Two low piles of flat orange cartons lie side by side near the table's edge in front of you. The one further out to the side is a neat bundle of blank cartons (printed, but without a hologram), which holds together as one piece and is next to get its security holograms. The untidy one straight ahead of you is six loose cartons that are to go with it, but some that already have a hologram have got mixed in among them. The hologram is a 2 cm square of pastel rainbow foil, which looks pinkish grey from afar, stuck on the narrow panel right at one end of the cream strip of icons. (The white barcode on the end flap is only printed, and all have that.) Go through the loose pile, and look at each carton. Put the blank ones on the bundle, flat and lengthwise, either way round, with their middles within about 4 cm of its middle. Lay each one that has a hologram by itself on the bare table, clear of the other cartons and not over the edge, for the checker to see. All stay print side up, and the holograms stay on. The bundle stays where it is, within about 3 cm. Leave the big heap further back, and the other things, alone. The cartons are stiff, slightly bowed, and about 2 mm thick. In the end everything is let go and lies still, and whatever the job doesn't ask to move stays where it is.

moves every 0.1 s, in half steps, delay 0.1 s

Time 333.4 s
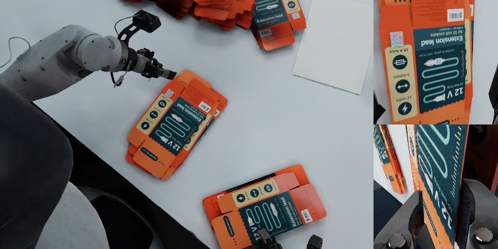C576 R550796249470551581517586452026e511720164 L488761352561578511569454445080e379730313

R512502466487500495506
R517486459487500495500
R512472466489500495500
R510476480495500496500
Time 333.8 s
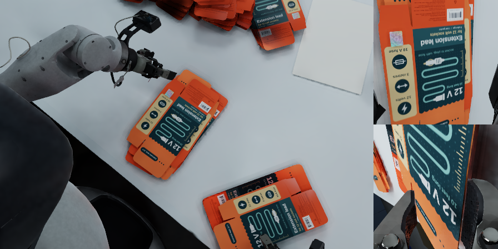C576 R551796245471559576519581445034e512717161 L488761351561578511569454445080e379730313

R501480498
R496478509499498497500
R497474512
R499478508
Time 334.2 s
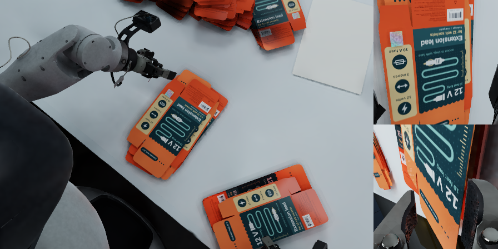C576 R552790244472561574521579443034e513713158 L488761351561578511569454445080e379730313

R498484506
R500486506
R500488506501500498500
R500486506
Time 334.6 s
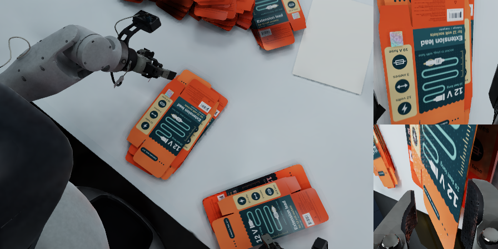C576 R551787245472561574522579443034e513712157 L488761351561578511569454445080e379730313

R498488506
R500490504499500497500
R502494501
hold
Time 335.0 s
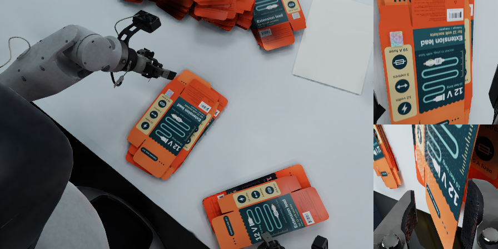C576 R550785246473562574523579443034e512711156 L488761351561578511569454445080e379730313

hold
hold
R492494529500498494511
R482490555498496488511
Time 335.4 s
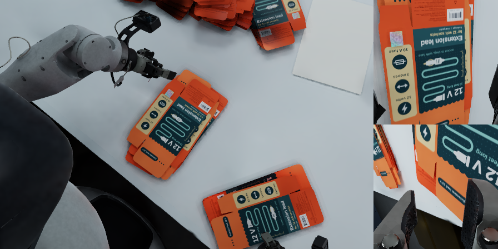C576 R551785247473562573524578442036e512711156 L488761351561578511569454445080e379730313

R469486570500494489507
R478490547500494494500
R478490547500494494509
R478490560498496488509
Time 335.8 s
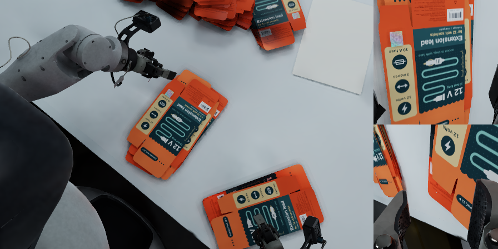C576 R547783257475565572531575442046e513713158 L488761351561578511569454445080e379730313

R468486571499494487506
R478490549500496494500
R479488550500496494508
R478490560498496488508
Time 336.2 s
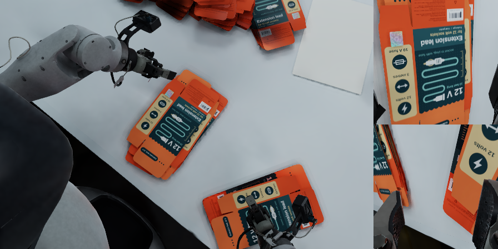C576 R542782268479568570538572441055e515715161 L488761351561578511569454445080e379730313

R468484573501494487505
R478488549502496494500
R479488550500494494509
R478490560497496490509
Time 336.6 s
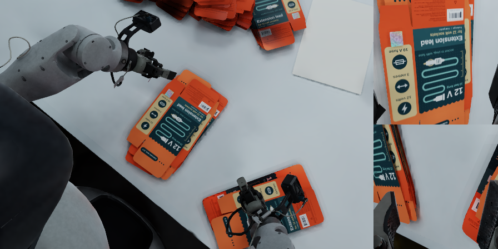C576 R538780278481570569544569442061e516718166 L488761351561578511569454445080e379730313

R467484575500494489505e499534549
R477488551503496493500e496526535
R476484553502496494511
R478488560497496490511
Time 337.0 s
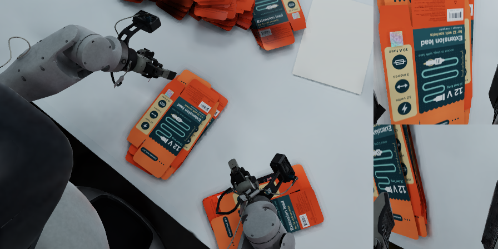C576 R534779289485573567550564442071e517724174 L488761351561578511569454445080e379730313

R468480573500492489507
R477484551501494492500
R478478547500496494500
R477474555499496491500
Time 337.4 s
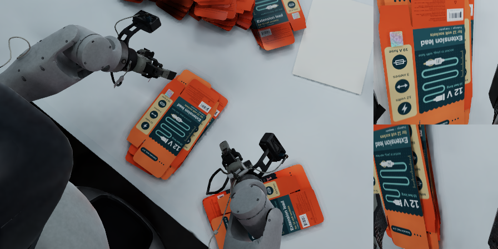C576 R530776300488575565557559442079e518727183 L488761351561578511569454445080e379730313

R469464570500494489500
R478474547500496494500
R476460559501494492500
R471448577497494486500
